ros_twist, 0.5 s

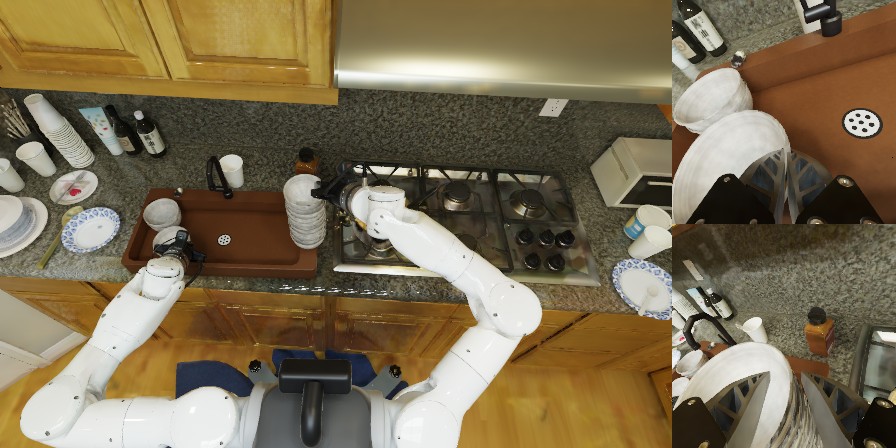R 582 8 338, 70 48 -52, 38 -87 -30, 25. L 536 446 85, 77 16 -62, -5 -95 -31, 2. Camera -81 -24 1113, 56 -1 -83, 2 -100 2

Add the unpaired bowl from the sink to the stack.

right_twist: {linear: {x: -0.032, y: 0.015, z: 0.080}, angular: {x: 0.01, y: 0.01, z: 0.00}}
right_gripper: {position: 0.026}
left_twist: {linear: {x: -0.035, y: -0.144, z: 0.185}, angular: {x: -0.14, y: -0.41, z: -0.51}}
left_gripper: {position: 0.000}
